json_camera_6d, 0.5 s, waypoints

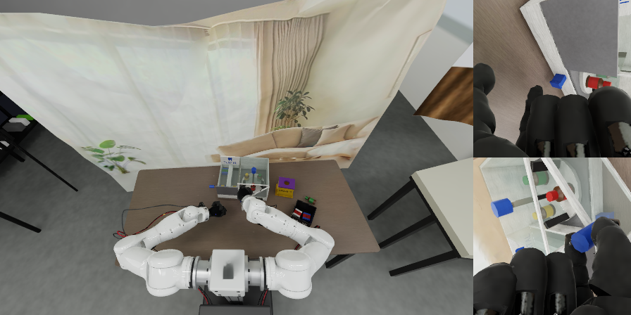R 67 238 1210, 25 48 84, 37 75 -54, 16, tips -18 -139 195, 1 -155 178, -18 -126 102, 0 -129 94, 5 -127 81. L -118 321 1297, -12 11 99, 96 -23 14, 47, tips -33 131 194, -18 182 193, -16 121 101, -5 122 92, 9 124 83. Camera 1317, -3 -62 -78
{"right": {"position": [0.067, 0.238, 1.210], "rotation": [0.896, -0.443, -0.010, 0.367, 0.755, -0.544], "gripper": 0.016, "thumb": [-0.018, -0.139, 0.195], "index": [0.001, -0.155, 0.178], "middle": [-0.018, -0.126, 0.102], "ring": [0.000, -0.129, 0.094], "little": [0.005, -0.127, 0.081]}, "left": {"position": [-0.118, 0.321, 1.297], "rotation": [-0.244, -0.967, 0.076, 0.963, -0.232, 0.138], "gripper": 0.047, "thumb": [-0.033, 0.131, 0.194], "index": [-0.018, 0.182, 0.193], "middle": [-0.016, 0.121, 0.101], "ring": [-0.005, 0.122, 0.092], "little": [0.009, 0.124, 0.083]}}

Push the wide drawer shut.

{"right": {"position": [0.146, 0.285, 1.170], "rotation": [0.948, -0.283, -0.143, 0.117, 0.732, -0.671], "gripper": 0.000, "thumb": [-0.018, -0.139, 0.195], "index": [0.001, -0.155, 0.178], "middle": [-0.018, -0.126, 0.102], "ring": [0.000, -0.129, 0.094], "little": [0.005, -0.127, 0.081]}, "left": {"position": [-0.216, 0.308, 1.241], "rotation": [-0.315, -0.927, 0.205, 0.942, -0.279, 0.189], "gripper": 0.081, "thumb": [-0.060, 0.108, 0.194], "index": [-0.043, 0.209, 0.195], "middle": [-0.016, 0.121, 0.101], "ring": [-0.005, 0.122, 0.092], "little": [0.009, 0.124, 0.083]}}
